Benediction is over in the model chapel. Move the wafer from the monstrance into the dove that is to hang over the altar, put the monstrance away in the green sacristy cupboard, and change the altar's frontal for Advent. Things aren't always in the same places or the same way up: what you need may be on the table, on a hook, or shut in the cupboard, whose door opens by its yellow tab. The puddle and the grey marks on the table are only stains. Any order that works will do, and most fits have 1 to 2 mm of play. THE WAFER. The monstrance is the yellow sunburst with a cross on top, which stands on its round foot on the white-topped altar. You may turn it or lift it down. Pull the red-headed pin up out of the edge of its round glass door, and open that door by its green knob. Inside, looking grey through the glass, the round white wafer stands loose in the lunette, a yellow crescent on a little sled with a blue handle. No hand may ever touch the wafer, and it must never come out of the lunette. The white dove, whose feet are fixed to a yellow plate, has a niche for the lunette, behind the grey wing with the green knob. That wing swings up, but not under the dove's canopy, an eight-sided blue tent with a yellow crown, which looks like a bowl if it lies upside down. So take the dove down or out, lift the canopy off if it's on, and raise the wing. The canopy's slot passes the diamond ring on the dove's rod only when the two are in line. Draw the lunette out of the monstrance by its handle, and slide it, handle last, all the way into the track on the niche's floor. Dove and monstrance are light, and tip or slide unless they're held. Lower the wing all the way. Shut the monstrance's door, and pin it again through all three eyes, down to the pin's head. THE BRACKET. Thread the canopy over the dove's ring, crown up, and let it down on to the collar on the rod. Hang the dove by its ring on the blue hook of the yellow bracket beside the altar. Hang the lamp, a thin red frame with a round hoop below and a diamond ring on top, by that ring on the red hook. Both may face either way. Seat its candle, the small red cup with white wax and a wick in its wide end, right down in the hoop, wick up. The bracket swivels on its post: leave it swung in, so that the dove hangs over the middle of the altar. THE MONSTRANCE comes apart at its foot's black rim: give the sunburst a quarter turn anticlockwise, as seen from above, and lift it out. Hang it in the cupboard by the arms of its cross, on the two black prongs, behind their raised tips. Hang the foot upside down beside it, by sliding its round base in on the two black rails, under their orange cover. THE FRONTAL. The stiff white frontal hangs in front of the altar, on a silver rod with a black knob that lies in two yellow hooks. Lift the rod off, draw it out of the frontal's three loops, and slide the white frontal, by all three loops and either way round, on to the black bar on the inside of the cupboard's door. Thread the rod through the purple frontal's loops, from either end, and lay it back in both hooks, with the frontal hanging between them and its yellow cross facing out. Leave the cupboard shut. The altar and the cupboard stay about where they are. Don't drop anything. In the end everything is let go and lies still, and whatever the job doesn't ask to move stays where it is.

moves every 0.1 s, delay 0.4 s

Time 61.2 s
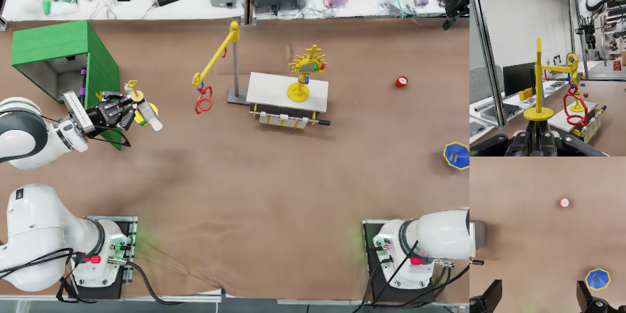C572 R651664392495599489600504495085e641600282 L429681354582509556555513417006e298653252

hold
hold
hold
hold
L512506494498503498494
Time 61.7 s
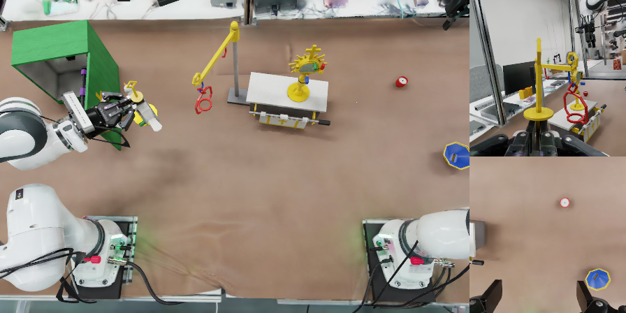C572 R651664392495599489600504495085e641600282 L428682354582510556555513417006e298653252

L524512487496507496494
L537517481495510495494
L536513482496509495494
L540511481495510494494
L541511480495509493494e500513541
L543513479495509493494
L533509485496507494494
L534509483496507494494
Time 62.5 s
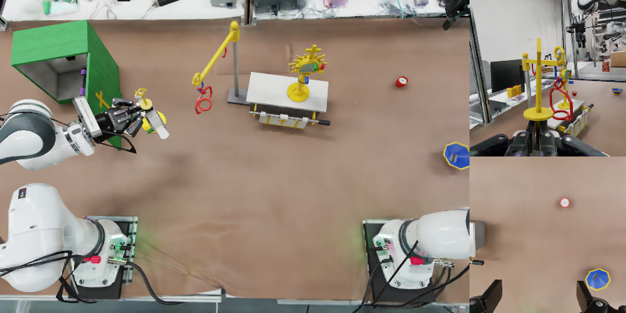C572 R651664392495599489600504495085e641600282 L435687349586510549549507413006e297656259

L535509482496506494494
L539511481496507493494
L533509484497506494494e507510535
L535510480496506494494
L536509480496506494494
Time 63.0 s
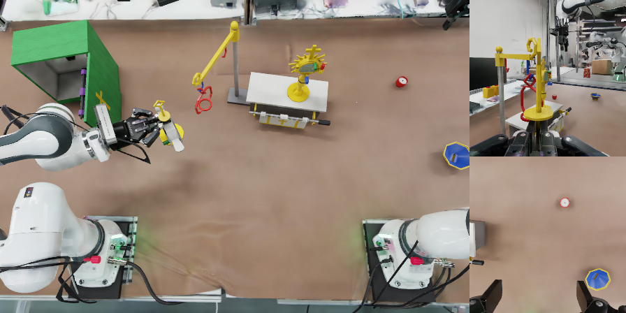C572 R651664392495599489600504495085e641600282 L447691342591508540540499408006e297660271

L539511478496506494494
L531509483497505496494
L533510481497505496494
L534511481498504496494
L538513480498504496494
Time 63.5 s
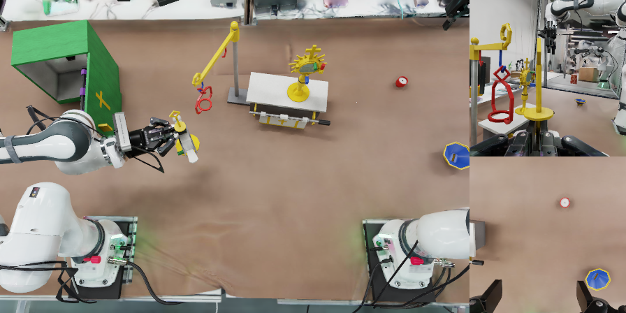C572 R651664392495599489600504495085e641600282 L460696334595503531532491405006e300664284

L531512485498503497494
L533514483499503498494
L534515483500503498494
L537517481500503498494
L528514486
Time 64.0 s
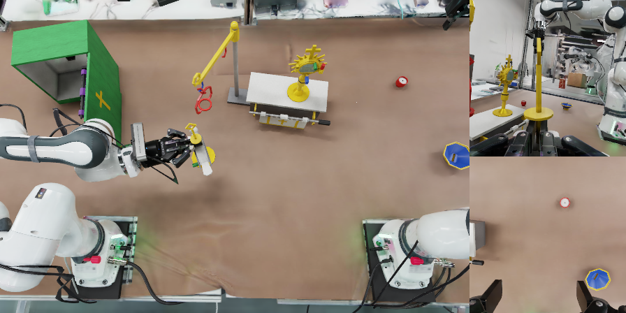C572 R651664392495599489600504495085e641600282 L472700326597498525525486404006e305667297

L530515484
L531516484502500500494
L532517482
L535521479503499502494
L537523477504499504494
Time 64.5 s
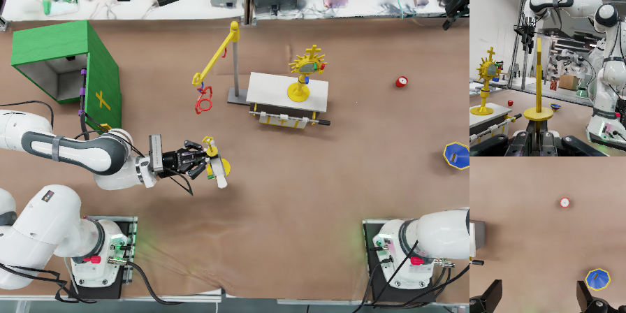C572 R651664392495599489600504495085e641600282 L482704318598495521520483403006e313669309

L531520483504498504494
L531521483505497505494
L531522483505496505494
L523518489504497505494
L524519487505497505494e545489521
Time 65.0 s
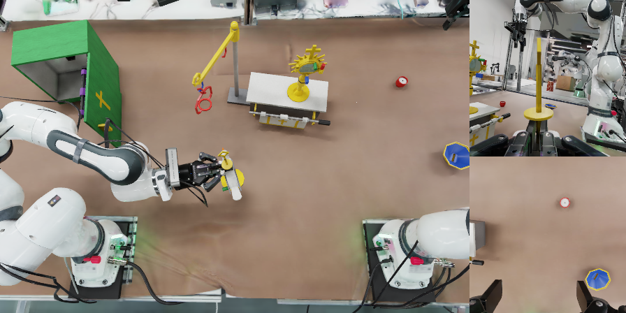C572 R651664392495599489600504495085e641600282 L495710309598493520519485403006e327671322

L526519487505496506494e549491520
L528524486506495506494
L530529483506495507494
L531531482507495507494
L530528484506496506494
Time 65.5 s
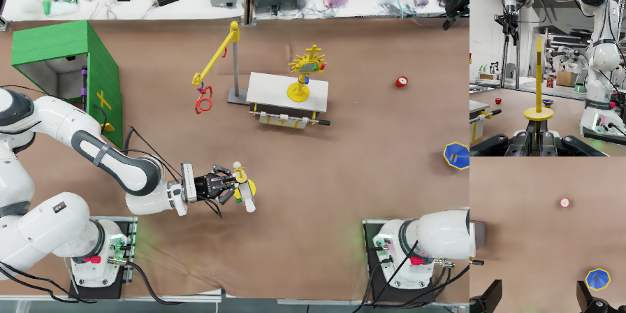C572 R651664392495599489600504495085e641600282 L505715301598495521521490403006e343673331

L523520491505496504494e544501509
L515520498504497503494e533499505
L508520504503497502494
L503520507503497502494
L502517508503497501494
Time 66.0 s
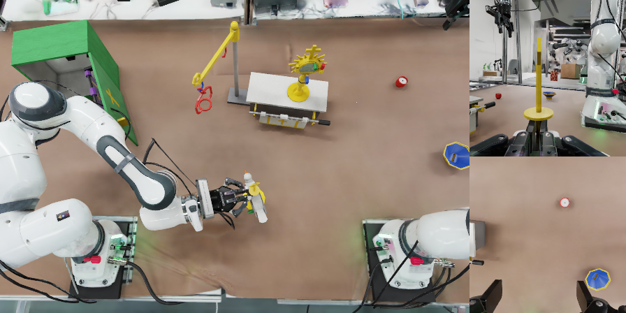C572 R651664392495599489600504495085e641600282 L514724293597500525525497403006e360675337

L502513507503498500494e514493501
L502509505503499499494e514491501
L503507504503499499494
L503505504
L503504505502499498494
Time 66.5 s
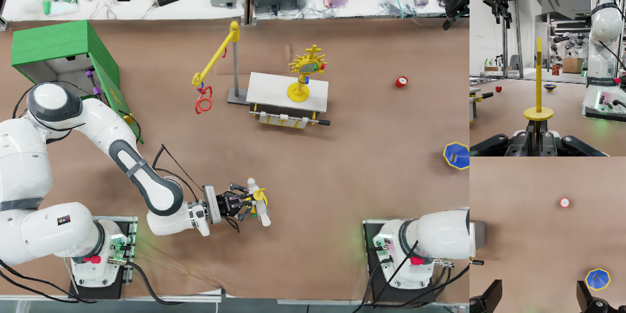C572 R651664392495599489600504495085e641600282 L517732292596503527527498404006e368677338

L502503505502500497494
L502500505502499497494e512487501
L502498505e511486501
L502496505
L503494504
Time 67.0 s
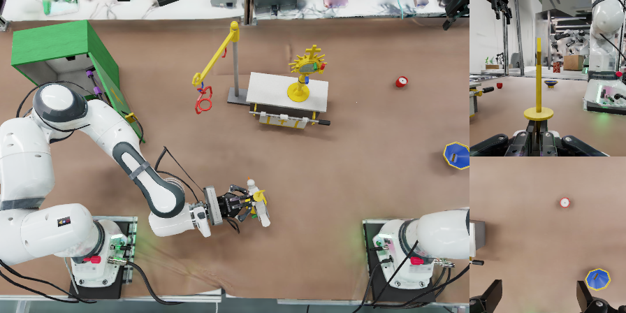C572 R651664392495599489600504495085e641600282 L517736291596504527527499404006e370678338

L502494505
L502494506
L501494506
L501494506
L501494506
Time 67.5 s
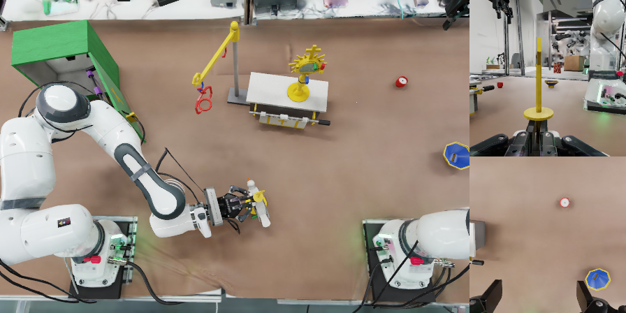C572 R651664392495599489600504495085e641600282 L517738291596503528528499404006e371678339

L501494506
L501494506
L501495504
L501496502
L500497501
L499498501
L499498501
L499498501
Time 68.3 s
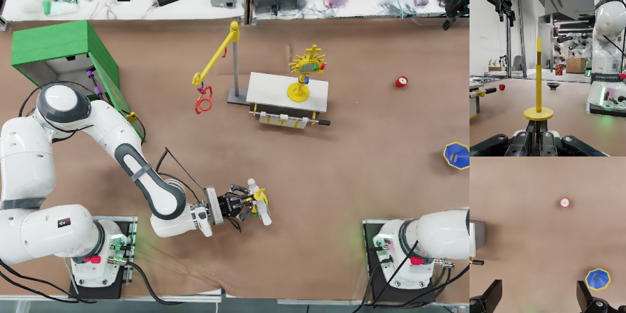C572 R651664392495599489600504495085e641600282 L518737293596501529529499404006e372678339

L499498501
L499498501
L499498501
L499498501
L499498500
L499498500
L499498499
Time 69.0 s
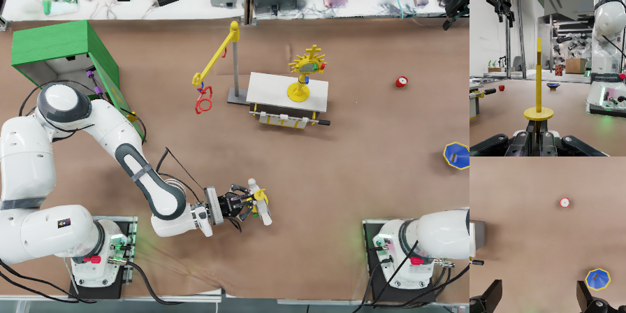C572 R651664392495599489600504495085e641600282 L518737293596501529529499404006e373677339

L499498499
L499498499
L499498499
L499498499
L499498499
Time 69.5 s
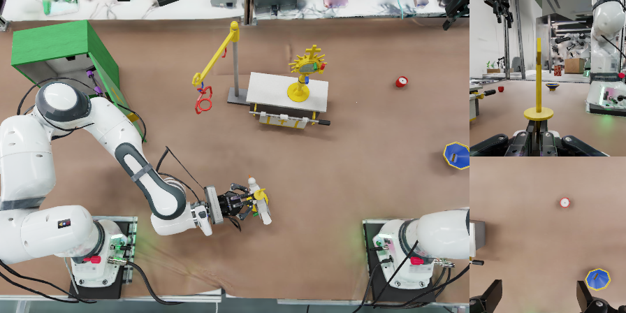C572 R651664392495599489600504495085e641600282 L518737293596501528528501404006e374674339

L499498499
L499499499
hold
hold
hold
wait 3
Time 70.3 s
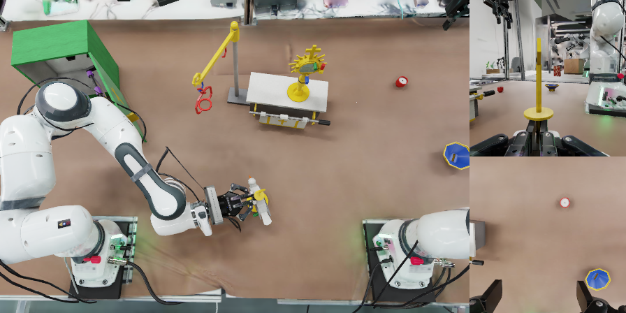C572 R651664392495599489600504495085e641600282 L518736293596500528528500404006e374674339

hold
L499503501
L499505501
L500508501
L500510500499499501494
L500512500e507504500
L501513499e509504500
L502512499
L503510498
L504508498
L504507498
L504506499
L504506499
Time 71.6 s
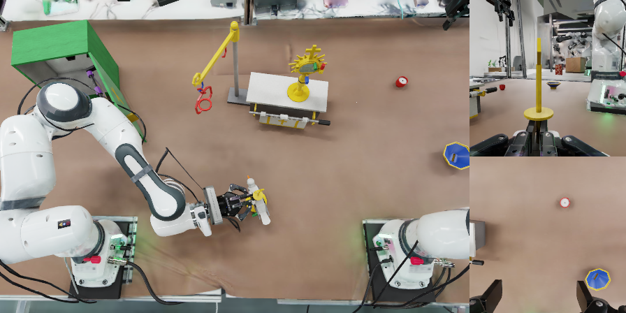C572 R651664392495599489600504495085e641600282 L517738293596501529529500404006e374674339

L504505500
L504505501
L504505501
L504505501
L504505500
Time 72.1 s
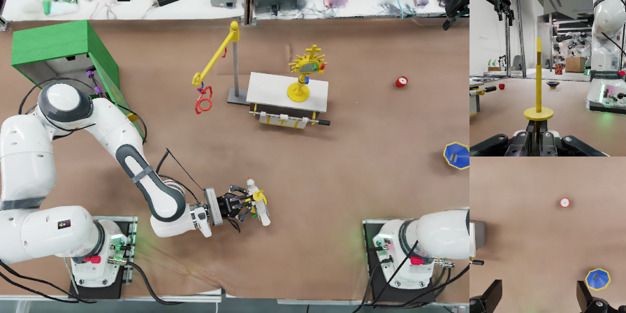C572 R651664392495599489600504495085e641600282 L517739292596502529529500404006e375674339

L503504500
L502502499
L501502500
L501502500
L501502500
L501502500
L500502500
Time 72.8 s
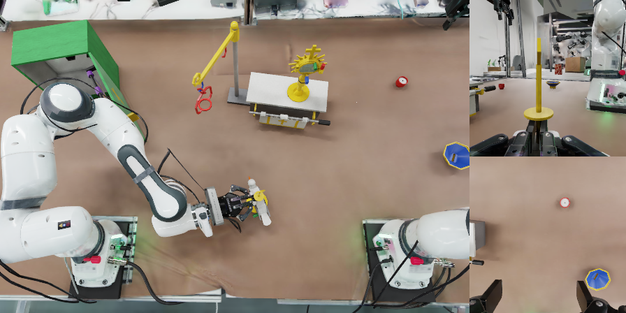C572 R651664392495599489600504495085e641600282 L518740292596501529529500404006e376675339

L500502500
L500502500
L500502500
L500502500
L500502500
L501502500
L501502500
L501502500
L500502500
L500502499
L500502499500499501522
L500502499500499501522
L500502499500499501522
L500502499500499501511
L500502500
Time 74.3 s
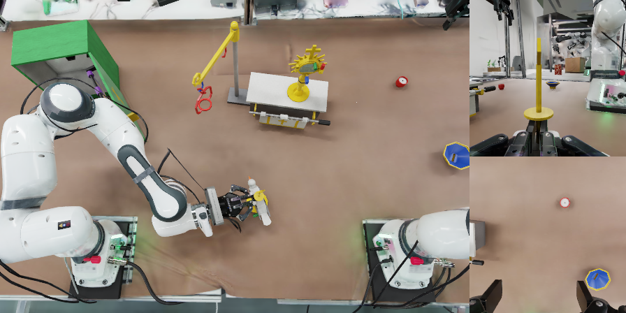C572 R651664392495599489600504495085e641600282 L518740293596501528528500404006e376675339

L500502500
L500503500
L500503500
L500503501
L499503501
L499503502
L495503501
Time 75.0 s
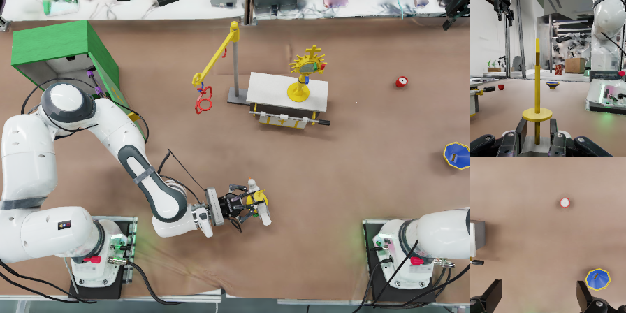C572 R651664392495599489600504495085e641600282 L518739292596501529529500404028e376675339

L491503499
L484502497
L478501495
L477500494
L474500494
L474500495
L475500495
L476500496
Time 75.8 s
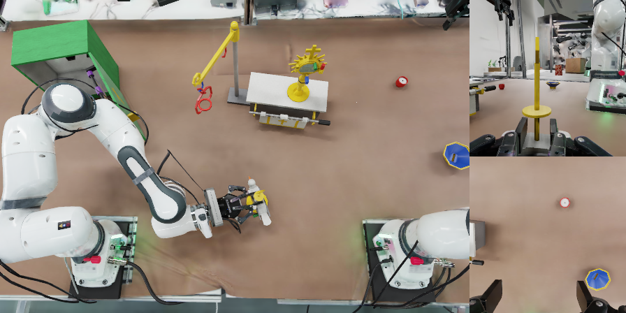C572 R651664392495599489600504495085e641600282 L517740292596501529529499404028e376675339

L477500496
L477499496
L477499496
L480496497
L483495499
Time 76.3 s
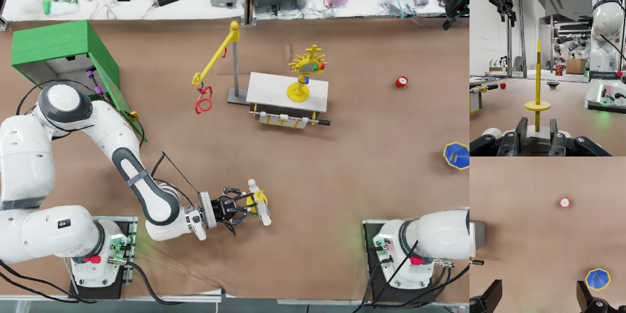C572 R651664392495599489600504495085e641600282 L513740290596500529529498404028e373676339

L486494500
L488494500
L488494500
L488494500
L488494500
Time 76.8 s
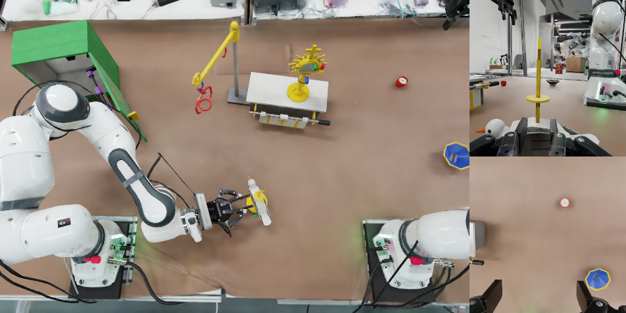C572 R651664392495599489600504495085e641600282 L509741289596502529529498404028e370676339

L488494500
L488494500
L489495500
L491497501
L495498501
L498499500
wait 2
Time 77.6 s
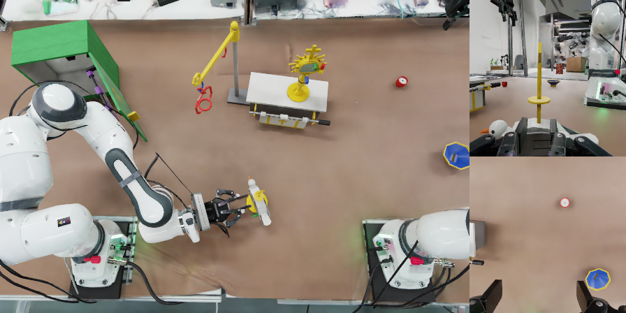C572 R651664392495599489600504495085e641600282 L507740289595502530530499405028e369675338

hold
hold
R485499500501493500460
R470498500501486500460
R470498500501485500460
R462497499501482500460
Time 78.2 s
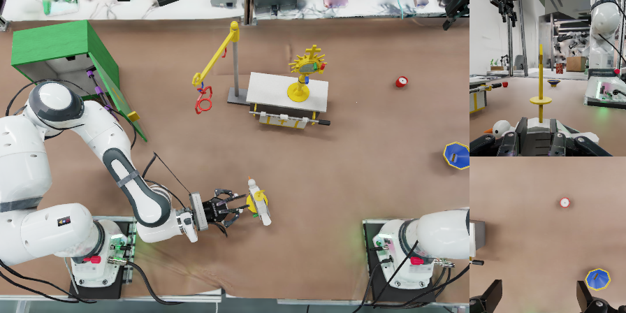C572 R651664392495599489600504495085e641600282 L506740289596502530530500404028e368674338

R461496498502480500474
R471496498502483500485
R468495497502482500500
R465494497503479500500
R472495497503483500500
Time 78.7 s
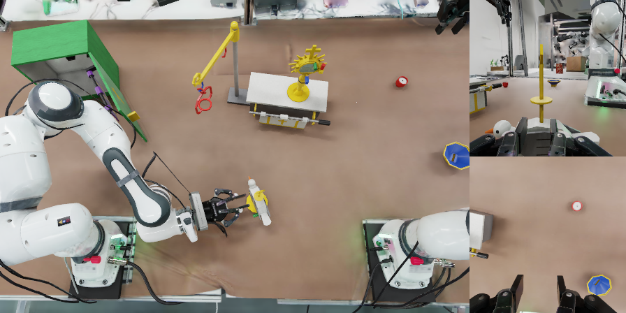C572 R641664393496599489599505509034e639600282 L506740289596502530530500404028e368673338

R468495498503481499500
R465495499503480499500
R473496499503483499500
R468495500503482499500
R465495501504479499500
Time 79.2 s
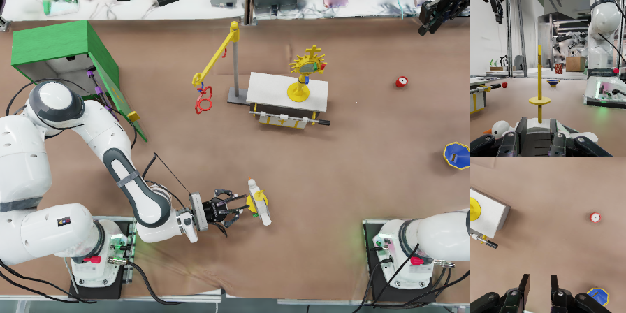C572 R628663392497599489595507531026e637600281 L506739289596502529529501404028e368673338

R473495502504483499500
R468495503504481499500
R465495504504479500500
R472496504503483500500
R468497505503482499500
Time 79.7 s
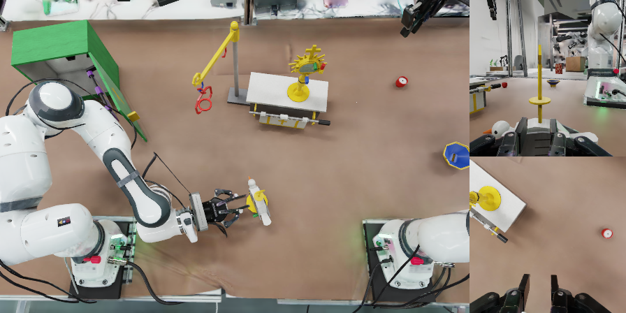C572 R615662391498599490586507551026e635600281 L506739289596502529529500404028e368673338

R464498507503480499500
R471499508503483499500
R465499509503481499500
R462499510503479500500
R469500511503483500500
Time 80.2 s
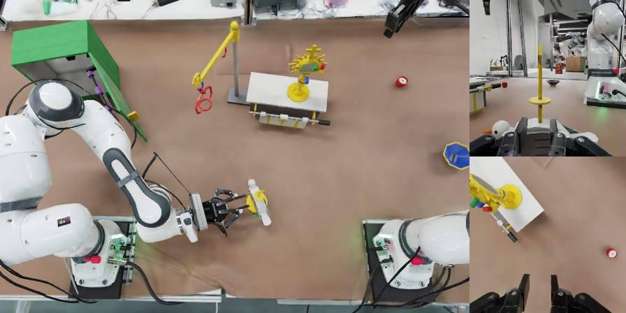C572 R602661390499600492573506568026e633600281 L506740289596502529529500404028e368673338

R465500511503482500500
R462499511503480499500
R469499511503483499500
R463499511503481499500
R460499510503479500500
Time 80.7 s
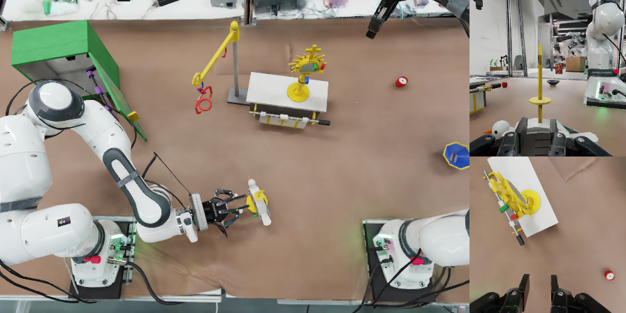C572 R589660389500600494555506583026e630600282 L506740289596502529529500404028e368673338

R468499510502483500500
R464499510503481500500
R460498510503479500500
R467499510502483499500
R465500509502483499500
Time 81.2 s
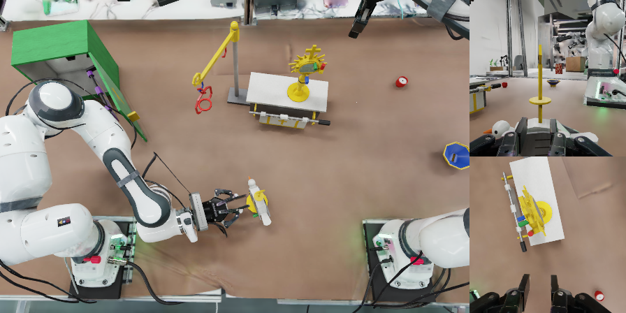C572 R576659390500600496536504593026e627602285 L506740289596502529529500404028e368673338

R467501509502483499500
R471502508501485499500
R475505507501487499500
R480508506501489499500
R484510506501490499500
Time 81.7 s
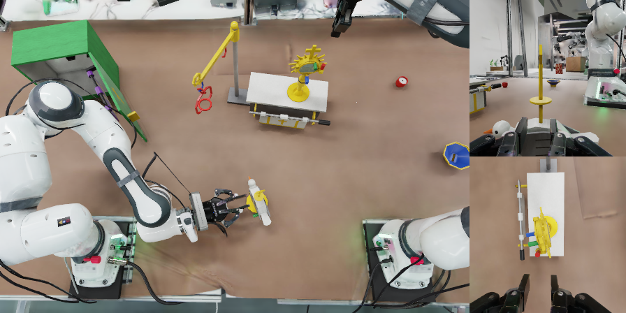C572 R564658390500600498515502599026e624604289 L506740289596502529529500404028e368673338

R489511506501493499500
R492511507502495500500
R495511508502497500500
R496512507502498500500
R497513505
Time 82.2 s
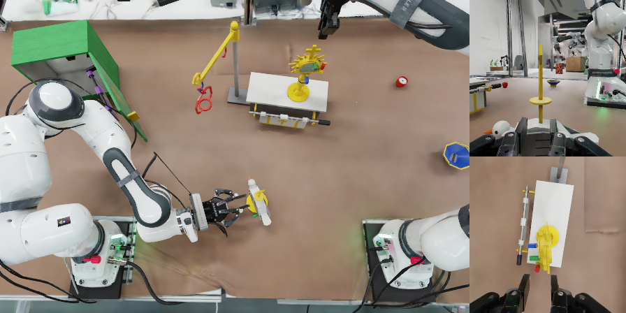C572 R556661390500600498501502600026e621606292 L506740289596502529529500404028e368673338

R498514505
R499511504
R499508504
R499505504
R499504504
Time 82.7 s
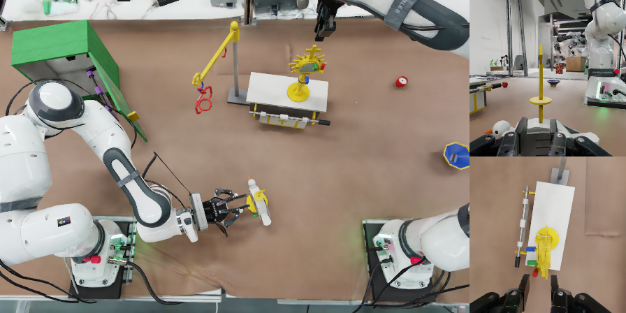C572 R555663391500600498500502600026e620606293 L506740289596502529529500404028e368673338

R499504504
R499504504
R499504504
R499504504
R500504503
R500503501
hold
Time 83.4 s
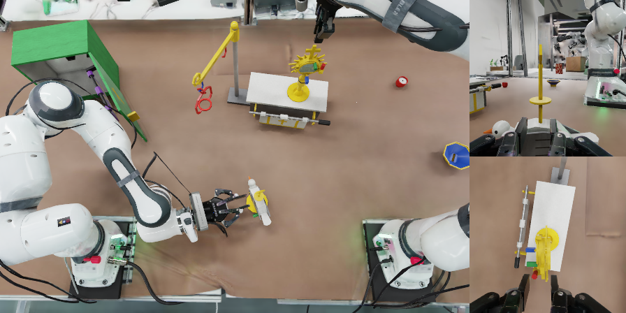C572 R554665391500600498500502600026e620606293 L506740289596502529529500404028e368673338

hold
hold
hold
hold
hold
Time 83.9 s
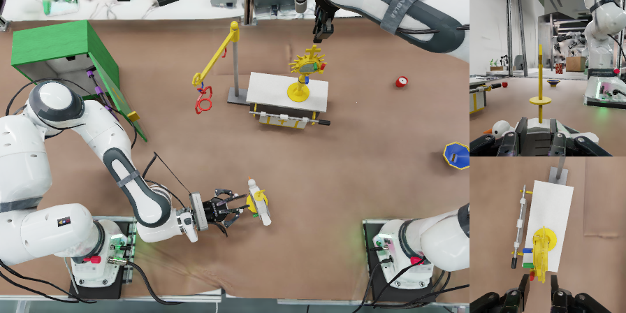C572 R554666392500600500499500600026e620606293 L506740289596502529529500404028e368673338

hold
R501508498
R501517497
R501523496500501501500
R502524495
R503517494
R503512493
R502508493
R502506494
R502503494
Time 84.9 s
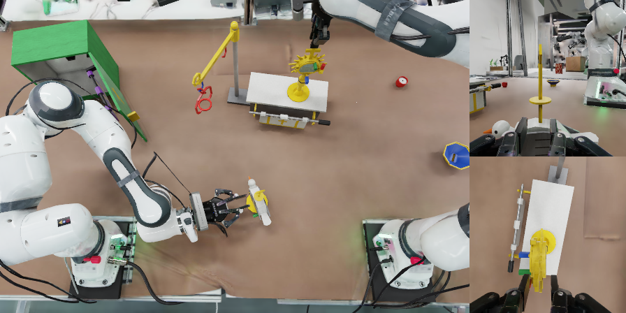C572 R554673393500600500498500600026e620606293 L506740289596502529529500404028e368673338

R502504495
R502504495
R501505495
R501505495
R501503495
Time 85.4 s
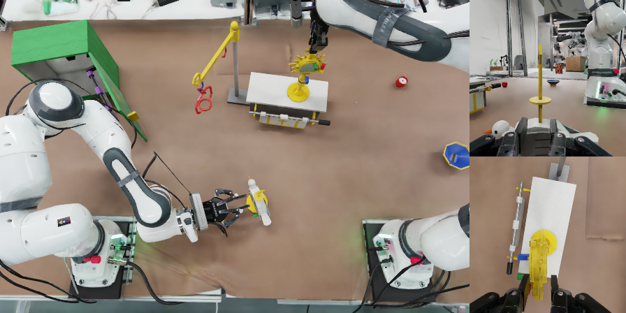C572 R554678392500600500498500600026e621606293 L506740289596502529529500404028e368673338

R501500496
R502498496
R502496496
R501496496
R501496496
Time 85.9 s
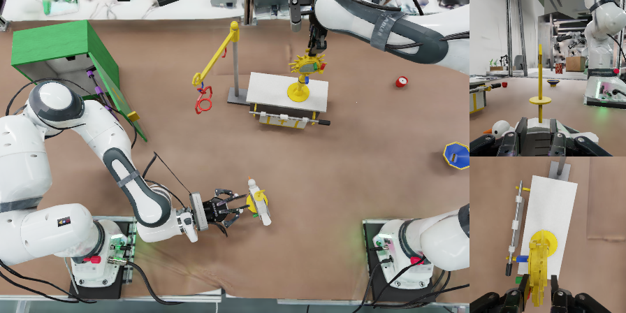C572 R554680392500600500498500600026e621606292 L506740289596502529529500404028e368673338

R501497496
R501497496
R501497496
R501497496
R501497496
R501497496
R500498496
R499499497
R498500498
R498501499
R498501499
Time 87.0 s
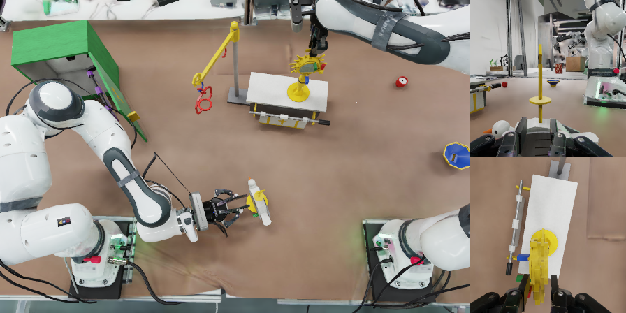C572 R555680392500600500498500600026e621606292 L506740289596502529529500404028e368673338

R498501500
R497500500
R497500500
R497500499
R497500499
R497500499
R497500500
R497500499
R497500499
R497500499
R497500499
R497500499500501501474
R497500500500501501474
R498500500500501501477
R499501499500501501492
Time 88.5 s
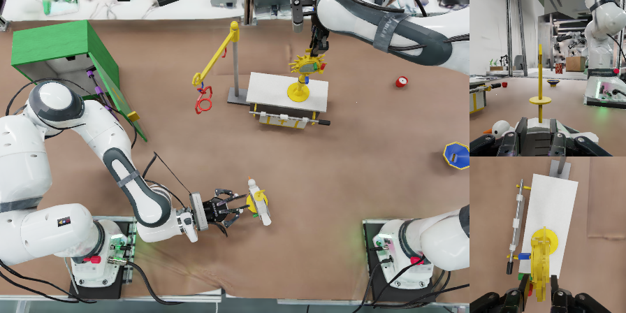C572 R555680391500600500498500600026e621605291 L506740289596502529529500404028e368673338

R499501500500501500494
R499501500500501500494
R499501500500501500494
hold
hold
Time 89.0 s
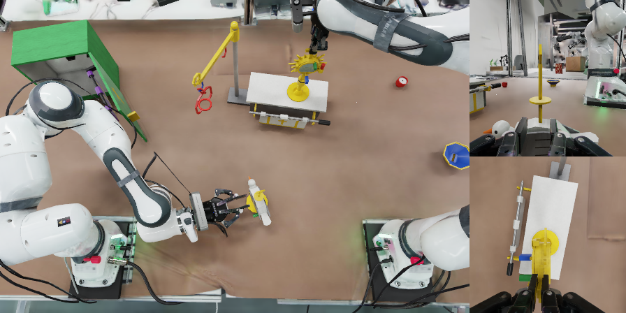C572 R554679391500600500498500600006e621605291 L506740289596502529529500404028e368673338

hold
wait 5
R499493500
R498485500
R497478499
R496472498500501500494
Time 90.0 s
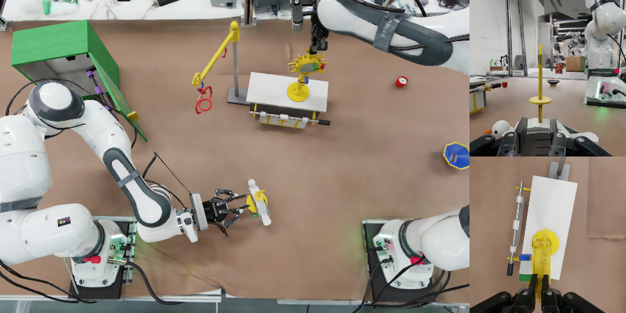C572 R555679391500600500499500600006e621605291 L506740289596502529529500404028e368673338

R489466488499506499494
R482462478499511499494
R484467480499510499494
R480470475499512499494
R479473472499514499494
R479475471499515499494
R476475468499517500494
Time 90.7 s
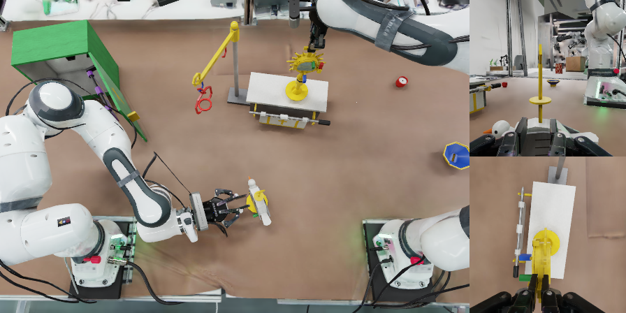C572 R551674388500600501506499600006e621605290 L506740289596502529529500404028e368673338

R475475465499518500494
R478476468499517500494
R481481471499516499494
R484486474499515499494
R485490476499515499494
